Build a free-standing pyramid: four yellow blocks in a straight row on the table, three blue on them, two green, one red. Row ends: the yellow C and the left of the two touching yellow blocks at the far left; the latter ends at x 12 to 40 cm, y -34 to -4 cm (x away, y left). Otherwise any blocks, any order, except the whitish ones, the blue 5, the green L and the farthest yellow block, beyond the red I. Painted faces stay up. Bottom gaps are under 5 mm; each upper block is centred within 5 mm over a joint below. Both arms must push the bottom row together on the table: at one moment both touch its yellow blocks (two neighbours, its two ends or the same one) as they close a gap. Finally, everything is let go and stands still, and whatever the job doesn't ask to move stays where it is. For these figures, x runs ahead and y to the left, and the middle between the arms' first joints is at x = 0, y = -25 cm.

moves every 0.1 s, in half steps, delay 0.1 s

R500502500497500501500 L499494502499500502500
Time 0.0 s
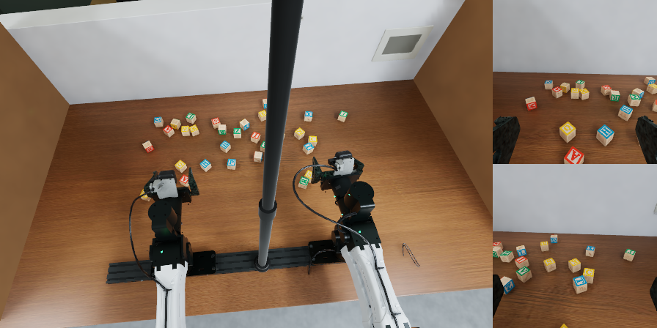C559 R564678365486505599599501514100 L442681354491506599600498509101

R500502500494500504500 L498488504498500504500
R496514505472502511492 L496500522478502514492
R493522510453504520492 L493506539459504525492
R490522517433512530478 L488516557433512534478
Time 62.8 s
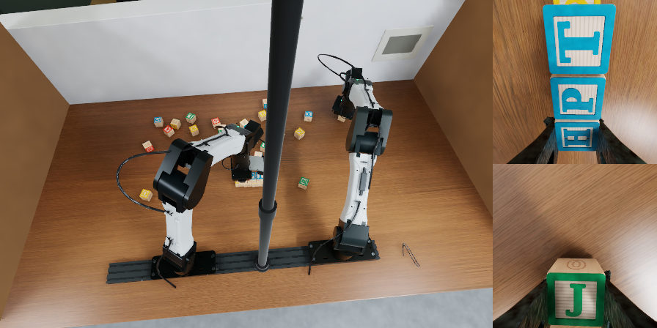C559 R602725443516594532588502452030 L492717366499600500507500400031

R496382505514498498490 L500498500500500500524
R494346504517498497490 L500500500500500500514
R476328495520488496490 L505468509506500496507
R458326482519478493490 L511434519513500491500
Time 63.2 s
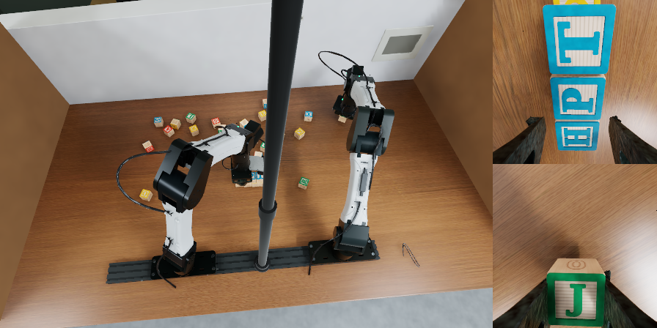C559 R602717439515595528588501453030 L492717366499600500507500400055

R421360456511454492490 L503410517513498491500
R383408430498434490490 L499388517515494492500
R350450410489414490490 L464400516515476492500
R340468399486402493490 L428424512512456493500
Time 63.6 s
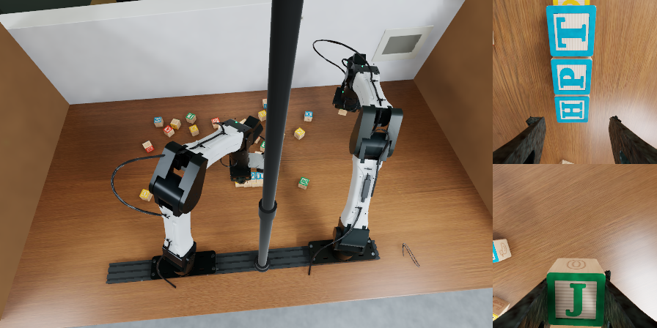C559 R588702428510595529597497475030 L491708365500600501508501400055

R342462395489398495490 L377456512507428495500
R346454395495396497490 L344482507502410496500
R345450397499394502490 L328498502502400496500
R344456394500394504490 L327502499502398496500
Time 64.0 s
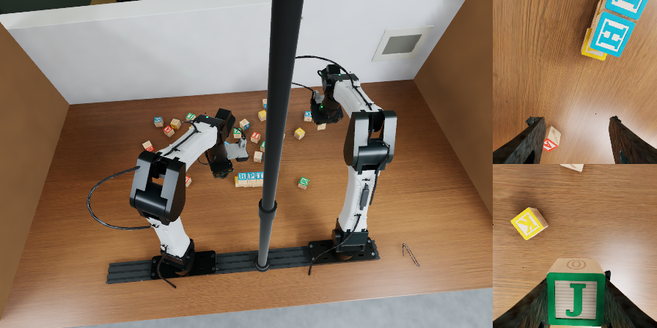C559 R563701412498598521597497525030 L467706366499600501550501413055

R346460391504394506490 L348510498501406498500
R345464388505394509490 L368522499496416498500
R345464388508394511490 L411524500497442496500
R345466393511396514490 L444528502499462497500
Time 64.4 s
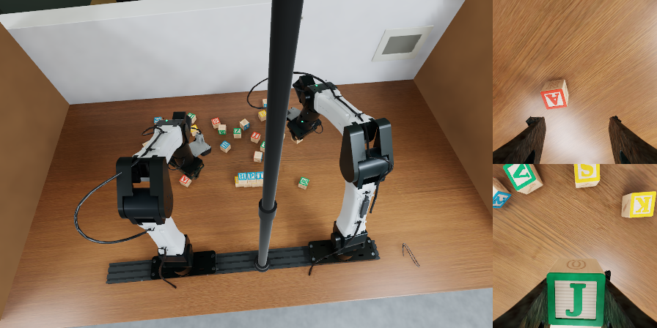C559 R538698395485598514571501570030 L444709366499600499584500445055

R347472389514396518490 L476524500499480497500
R348476387515398520490 L489520499499490497500
R359478392516404521490 L494510499499494497500
R369478398516412523490 L494504499
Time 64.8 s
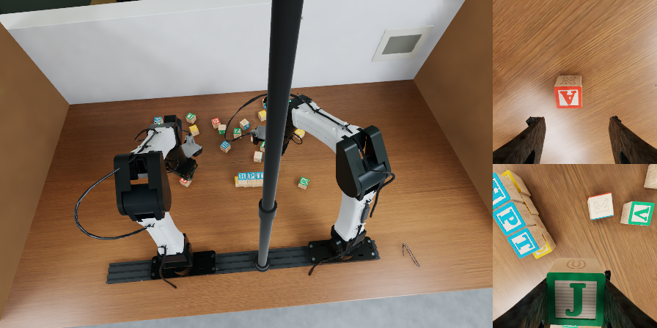C559 R513698379473596506528502596029 L441713366499600498587500451055

R405500421509434518490 L496500500
R433522441504452511490 L496498500
R464528465502470505490 L496498500
R478532476499480502490 L496498500
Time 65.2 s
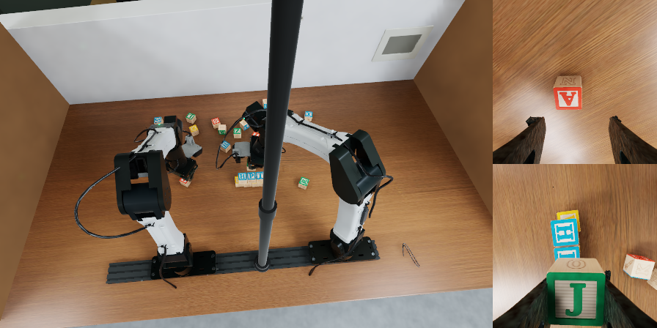C559 R500699370465594502501499600029 L441713366499600498587500451055

R487526481499488502490 L496498500
R490516484499490502490
R490508484499490502490
R490504484499490502490
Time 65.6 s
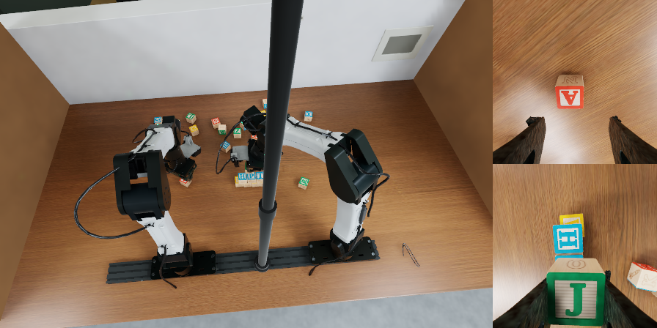C559 R499702370466594501500499600029 L441713366500600498588499452055

R490504484499492502490
R490504484499492502490
R493504488499492502490
R497502492
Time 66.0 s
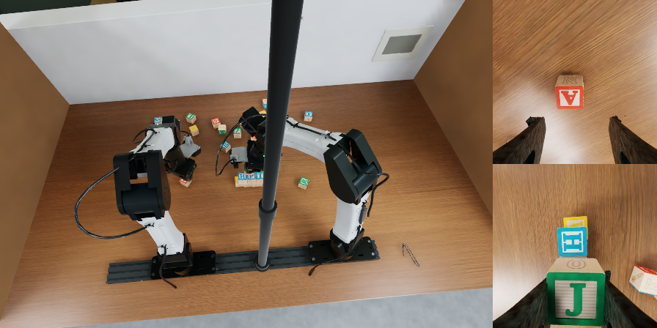C559 R498702369466594499497500600029 L441713366500600498588499452055

hold
hold
hold
hold
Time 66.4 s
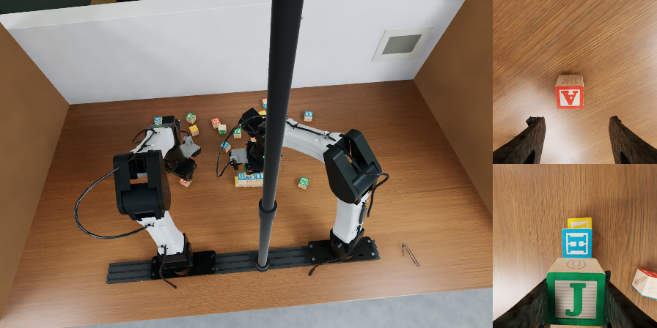C559 R498703368465594499495500600029 L441713366500600498588499452055

hold
R499500502
R497502501
R497514501
R496526498500502500490
R497534496
R498538495
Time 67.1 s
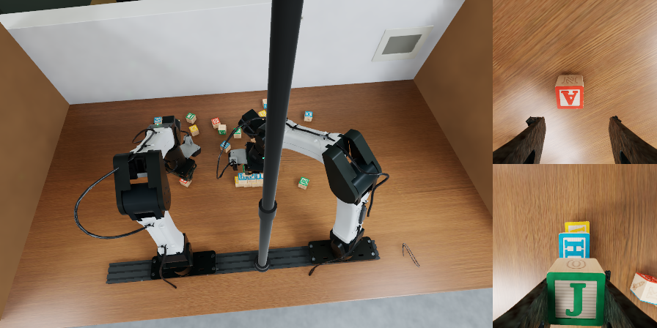C559 R497705368464593500495498600029 L441713366500600498588499452055

R500530496495504497490
R502522496495504497490
R502514501496504498490
R502510501
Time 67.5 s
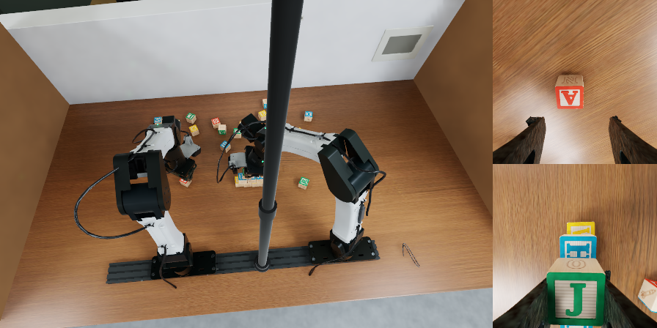C559 R497708368464593499494499600029 L441713366500600498588499452055

R502508501
R502508501
R502508501
R502508501
R502504501
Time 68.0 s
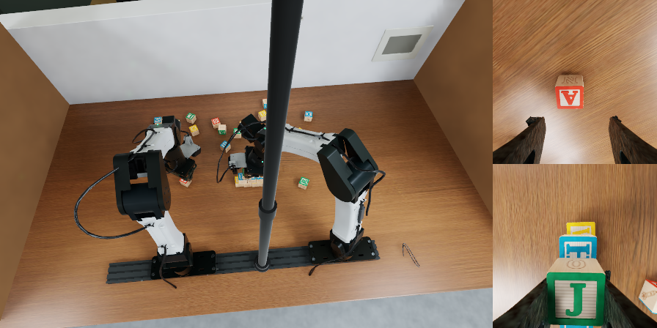C559 R497709368464593499495499600029 L441713366500600498588499452055

hold
hold
hold
hold
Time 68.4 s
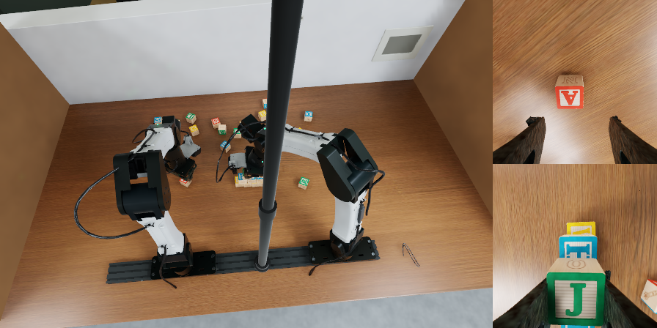C559 R497709368464593499496500600029 L441713366500600498588499452055

R502502501500502500514
R502502501500502500505
hold
hold
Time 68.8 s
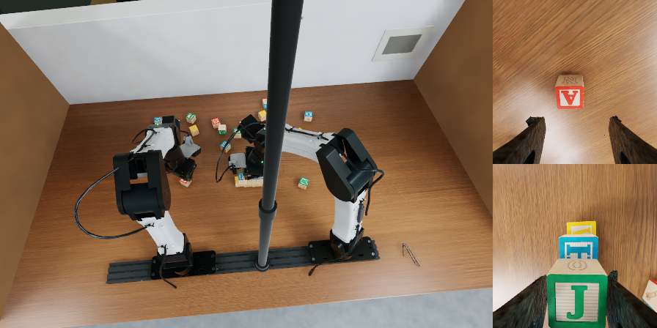C559 R497709368465594498496500600034 L441713366500600498588499452055

hold
hold
hold
R499496502502500501522
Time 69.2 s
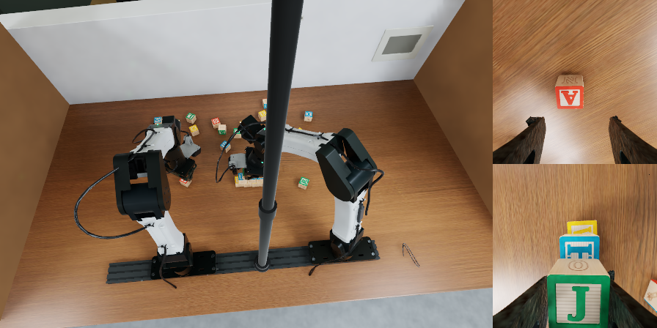C559 R497710367465594498496501600034 L441713366500600498588499452055

R499496502502500501522
R499496502502500501511
R499496502
R499496502
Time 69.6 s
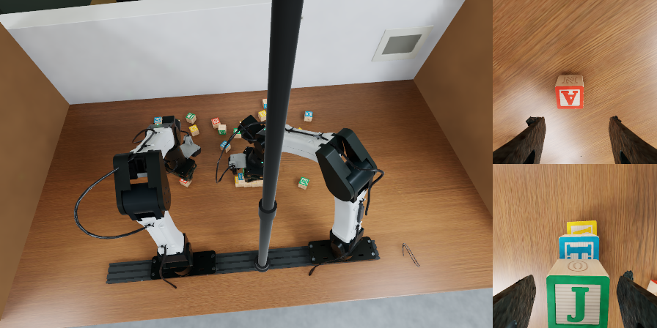C559 R497710367465594498496500600056 L441713366500600498588499452055

R499496502
R494460508506500505500
R489424515513500511500
R497402512514500509500
R500384513514502509500
R538408509509510500500
R572440503504518491500
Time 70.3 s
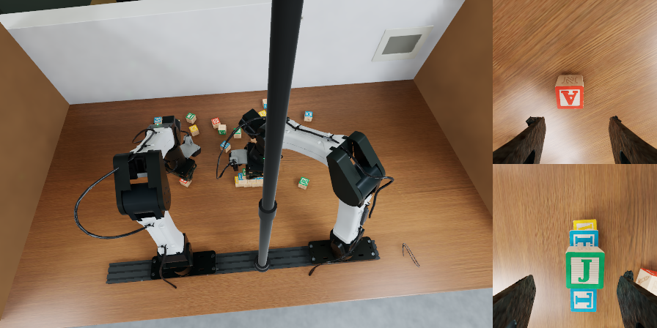C559 R499698365464593499497500600056 L441713366500600498588499452055

R622472505501530479500
R656494504497538470500
R675522500496544463500
R679538501498546462500
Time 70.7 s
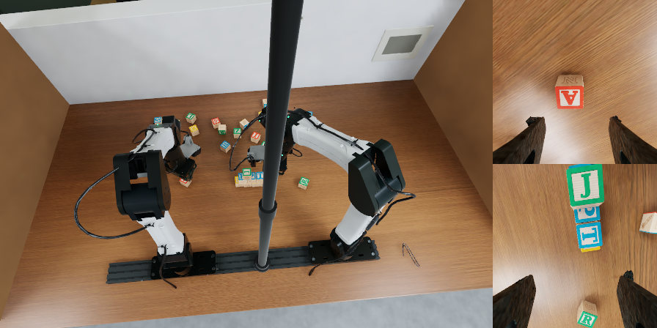C559 R522697365477597501516503599056 L441713366500600498588499452055

R666552502502542463500
R650556505505536467500
R606560506501524474500
R572562501497514479500
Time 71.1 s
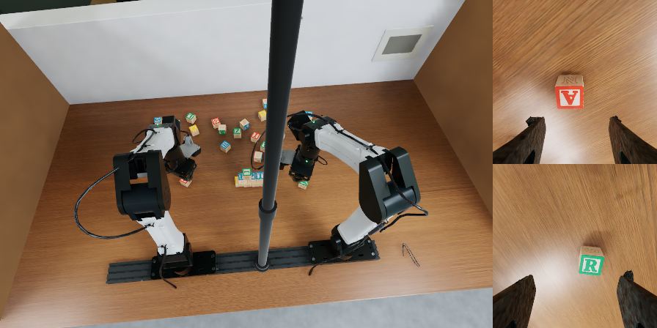C559 R546707365493600503538500593056 L441713366500600498588499452055

R539548501496504485500
R525540499494500488500
R515524501497498492500
R513514500498498495500
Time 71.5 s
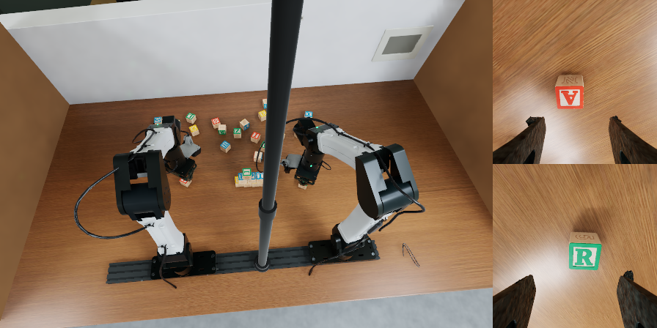C559 R549713365497600502540499592056 L441713366500600498588499452055

R512510499498498495500
R512508499496498494500
R511508501
R511508501
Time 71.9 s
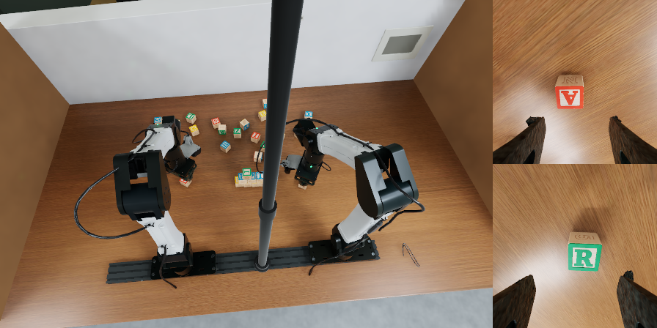C559 R549714365497600502540499592056 L441713366500600498588499452055

R508504502
R505500503
hold
hold
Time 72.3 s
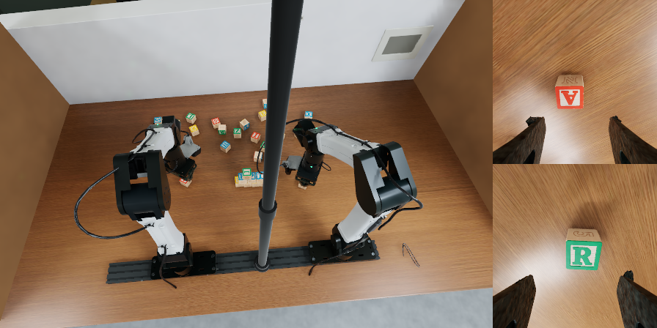C559 R550714365499600501539499592056 L441713366500600498588499452055

R498498504
R498496504
R498496504
R498496504
R498496504
R498496504
R498496504
R498498504
hold
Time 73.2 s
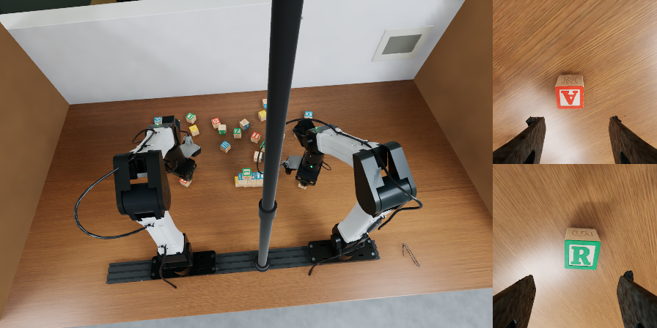C559 R550714365499600501539499592056 L441713366500600498588499452055

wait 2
R501516503502506501500
R501534503502512501500
R504532497497510501500
R507528481492508498500
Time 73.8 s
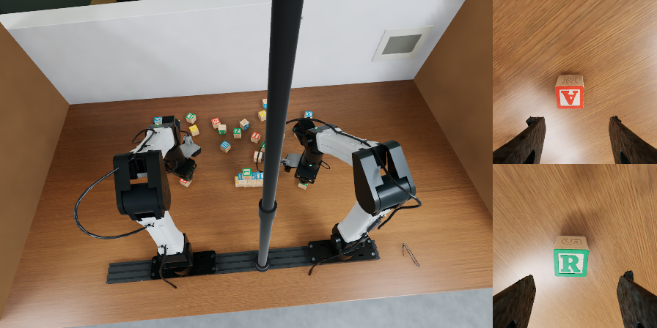C559 R550716368498600504541497591056 L441713366500600498588499452055

R508520479492506498500
R506518478494506499500
R506518478494504499500
R506516478495504497500
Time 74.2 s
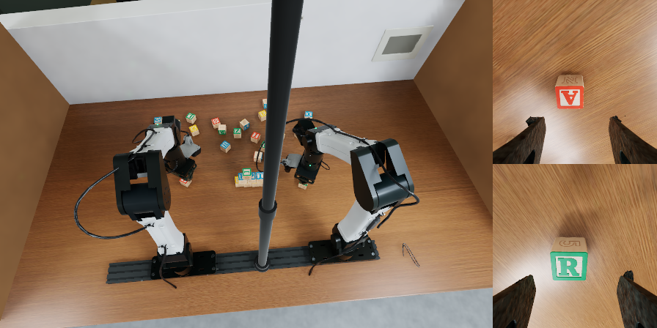C559 R550717367499600503542498591056 L441713366500600498588499452055

R504518487
R501518494
R500532496
R501546494
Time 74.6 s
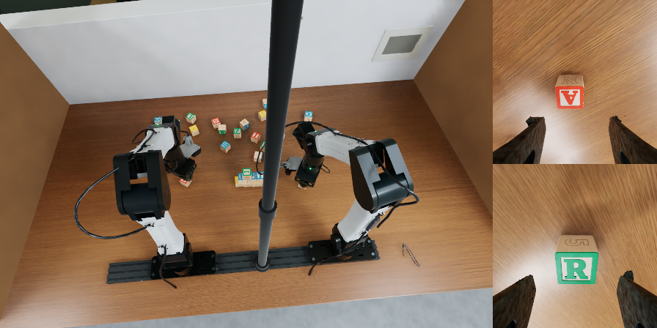C559 R551720366499600502544498590056 L441713366500600498588499452055

R500542491496500500485
R501530489496500500485
R500514496500500500473
R500508496500500500480
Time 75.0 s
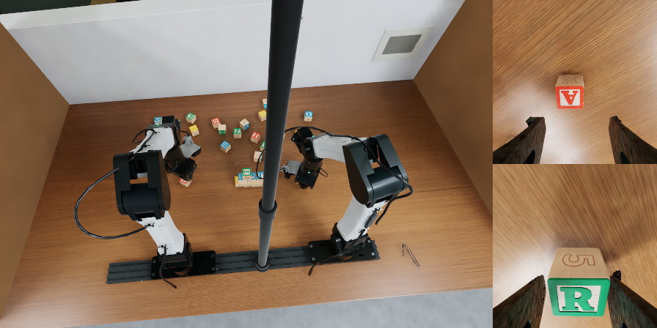C559 R551725366499600502544499590031 L441713366500600498588499452055

R500504496498500499491
R500504496498500499492
R500504496498500499492
R500504496498500499493
R500504496498500499484
R500504496
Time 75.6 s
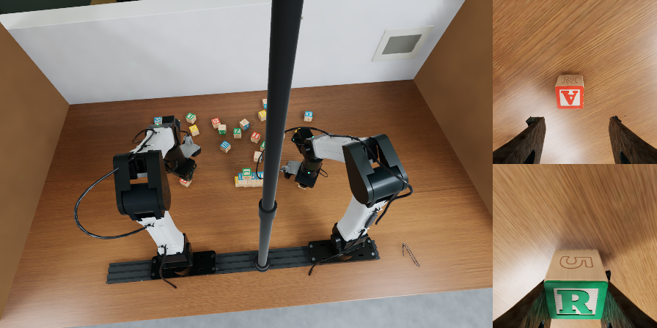C559 R551725366499600502544499590029 L441713366500600498588499452055

R500504496
R500504496
R500504496
R495476511507498503490
R492448525515500505490
R492420525515500505490
R492392527517498506490
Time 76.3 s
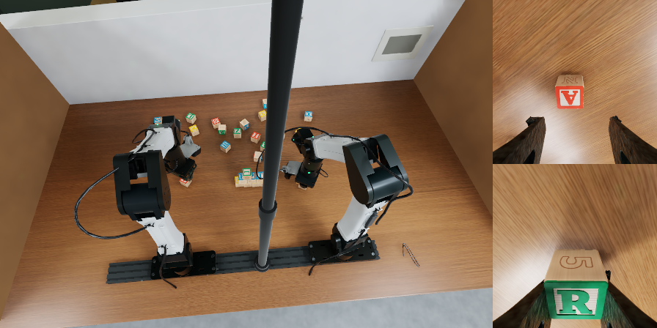C559 R552724364500600499544501590029 L441713366500600498588499453055

R485372537521498508490
R484366539521498508490
R463368531517490506490
R443370526515482505490
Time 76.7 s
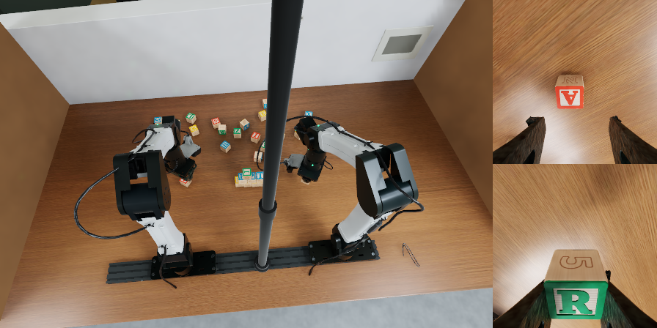C559 R551708364500600499544501590029 L441713366500600498588499453055

R394392522513464506490
R360414519511452505490
R337450515506446505490
R334472509505444504490
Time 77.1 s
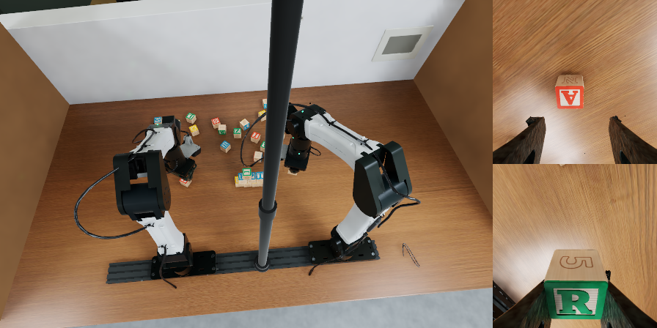C559 R531696366500600500521500598029 L441713366500600498588499453055

R360480510506452505490
R385480509507460508490
R430490511505474507490
R457502511505482504490
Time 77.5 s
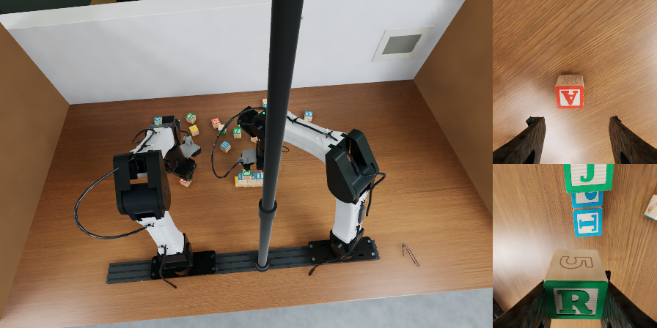C559 R512698366501600499500501600029 L441713366500600498588499453055

R475500510505488504490
R475494510505490507490
R480484508507492508490
R481482507505492507490
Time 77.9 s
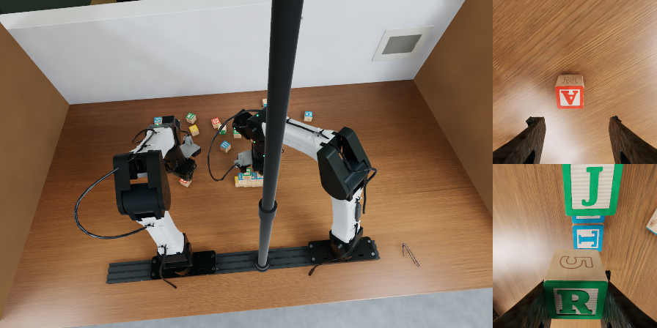C559 R511701366502600498499502600029 L441713366500600498588499453055

R485482504505492507490
R485482504505492507490
R485482504504492506490
R486482502505494504490
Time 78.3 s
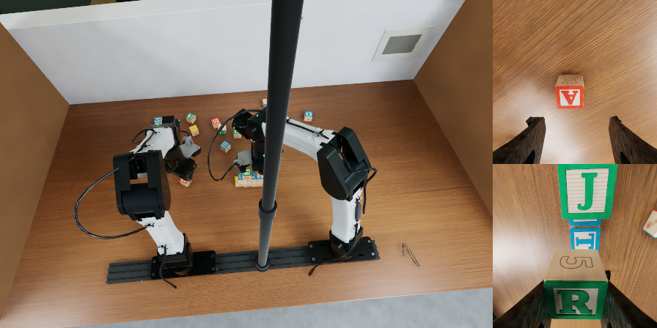C559 R510701367501600499498501600029 L441713366500600498588499453055

R486482502505494504490
R488482503505496504490
R493484505505498504490
R496486505
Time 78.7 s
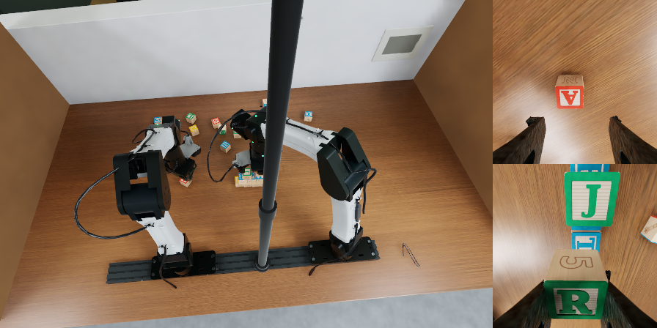C559 R509700367500600500495500600029 L441713366500600498588499453055

R498488504
R499490502
R499492502
R500492500
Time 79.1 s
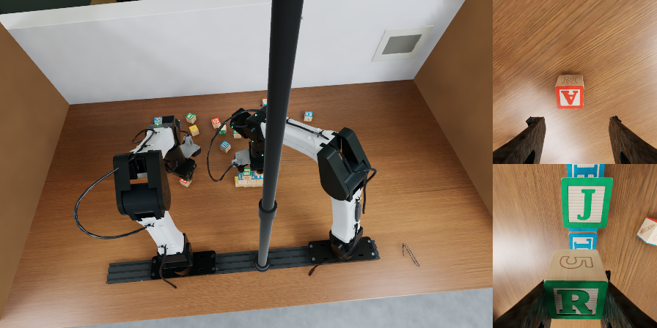C559 R508700367500600500495500600029 L441713366500600498588499453055

R500492500
R500494500
R500496500
hold
hold
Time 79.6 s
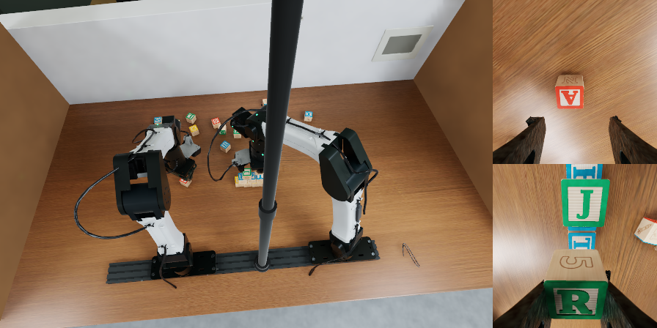C559 R508699367499600501495499600029 L441713366500600498588499453055

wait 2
R496522505498502499490
R492542512498504499490
R493540510
R503540499494504495490
R507540495490504493490
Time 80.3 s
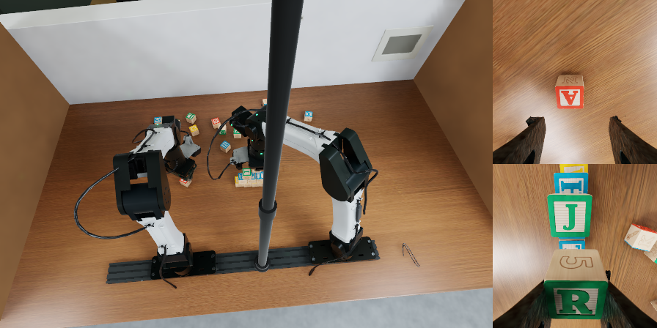C559 R506699369496600505495495600029 L441713366500600498588499453055

R510540494491504491490
R510540494491504491490
R510540494491504491490
R507538495492504494490 L496518505
R504530495495502496490 L490536506
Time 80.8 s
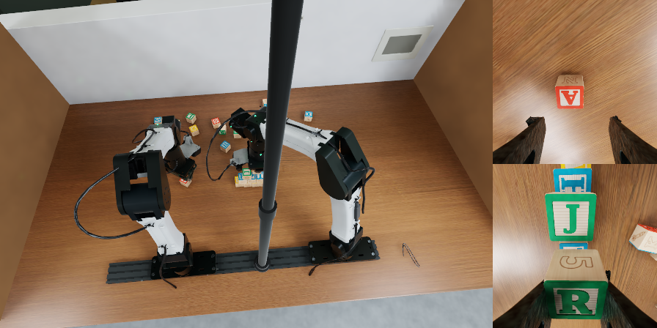C559 R507703369498600502496498600029 L441713366500600499588499453055

R497530496 L492536503
R493536497 L497536488492500498500
R494534495 L501534480489502499500
R497528492 L501532479489502499500
